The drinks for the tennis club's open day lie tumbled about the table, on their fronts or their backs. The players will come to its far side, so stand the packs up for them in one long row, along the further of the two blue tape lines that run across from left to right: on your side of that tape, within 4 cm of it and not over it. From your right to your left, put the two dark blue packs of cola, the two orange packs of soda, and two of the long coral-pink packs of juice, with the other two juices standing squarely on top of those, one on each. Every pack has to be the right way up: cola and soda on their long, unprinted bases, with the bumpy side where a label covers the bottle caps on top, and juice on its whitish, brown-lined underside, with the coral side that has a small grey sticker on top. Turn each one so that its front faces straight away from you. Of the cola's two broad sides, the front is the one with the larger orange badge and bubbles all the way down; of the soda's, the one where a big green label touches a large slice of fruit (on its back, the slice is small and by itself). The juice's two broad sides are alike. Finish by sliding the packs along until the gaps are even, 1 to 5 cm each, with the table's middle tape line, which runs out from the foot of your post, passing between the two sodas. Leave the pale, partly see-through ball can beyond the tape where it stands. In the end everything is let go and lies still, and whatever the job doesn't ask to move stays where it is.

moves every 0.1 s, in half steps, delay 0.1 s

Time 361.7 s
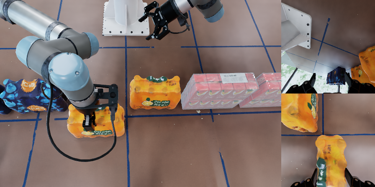C565 R466663304500600500504500400078 L508649395426567488535523409088

R486496547
R488496548
R488496548
R490498548
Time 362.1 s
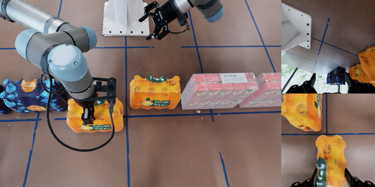C565 R464662309500600500504500400078 L508649395426567488535523409088

R491498547
R491498547
R492498549
R492498549
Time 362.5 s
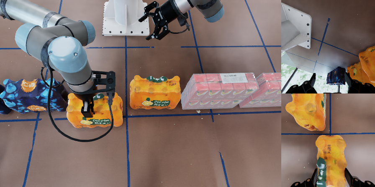C565 R463662316500600500505500400078 L508649395426567488535523409088

R492498549
R492498549
R492498549
R494498550
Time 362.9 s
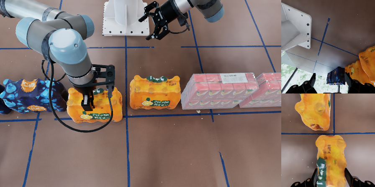C565 R463662321500600500505500400078 L508649395426567488535523409088

R494498550
R494498548
R496500545
R495500542
